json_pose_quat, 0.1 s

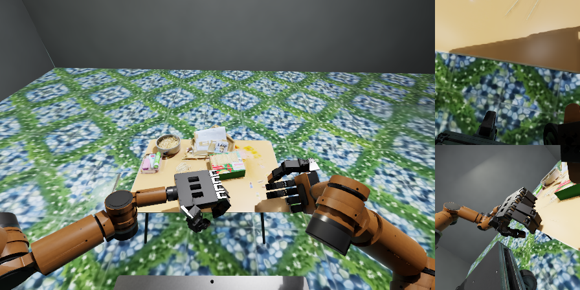R 560 -194 95, 18 98 -13, 4 12 99, 24, tips -96 -80 143, -87 -102 146, -62 -118 142, -37 -90 42, -19 -109 34. L 482 4 9, -14 -5 -99, 80 -60 -8, 32, tips -96 78 145, -92 108 143, -71 127 138, -37 90 42, -19 109 34. Base. Camera 94 -3 679, 76 -1 -65, 0 -100 2
{"right": {"position": [0.560, -0.194, 0.095], "rotation": [0.053, 0.074, 0.746, 0.659], "gripper": 0.024, "thumb": [-0.096, -0.080, 0.143], "index": [-0.087, -0.102, 0.146], "middle": [-0.062, -0.118, 0.142], "ring": [-0.037, -0.090, 0.042], "little": [-0.019, -0.109, 0.034]}, "left": {"position": [0.482, 0.004, 0.009], "rotation": [0.010, -0.891, -0.448, 0.074], "gripper": 0.032, "thumb": [-0.096, 0.078, 0.145], "index": [-0.092, 0.108, 0.143], "middle": [-0.071, 0.127, 0.138], "ring": [-0.037, 0.090, 0.042], "little": [-0.019, 0.109, 0.034]}, "base": [0.000, 0.000, 0.000]}

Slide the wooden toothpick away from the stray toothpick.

{"right": {"thumb": [-0.097, -0.080, 0.143], "index": [-0.086, -0.102, 0.146], "ring": [-0.038, -0.091, 0.042]}, "left": {"position": [0.478, 0.006, 0.008], "rotation": [0.011, -0.897, -0.436, 0.074], "thumb": [-0.095, 0.079, 0.144], "index": [-0.092, 0.109, 0.144]}}
